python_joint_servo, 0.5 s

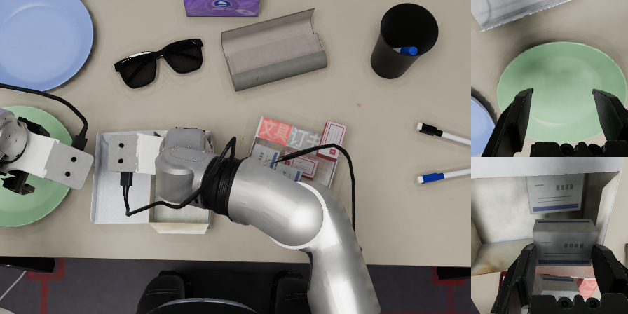R joints -109 -3 93 32 58 66 33, 298 55 65, 22 -1 -98, 98 0 22, 48. L joints -105 81 -114 15 -18 -10 -70, 277 272 83, 0 0 -100, -96 29 0, 57. Camera 94 -10 905, 24 1 -97, 3 -100 0
right.servo_j([-1.900, -0.048, 1.626, 0.562, 1.013, 1.143, 0.577])
right.gripper.move(0.048)
left.servo_j([-1.828, 1.414, -1.992, 0.270, -0.317, -0.182, -1.214])
left.gripper.move(0.057)

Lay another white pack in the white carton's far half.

right.servo_j([-1.803, 0.004, 1.663, 0.650, 0.976, 1.073, 0.545])
right.gripper.move(0.037)
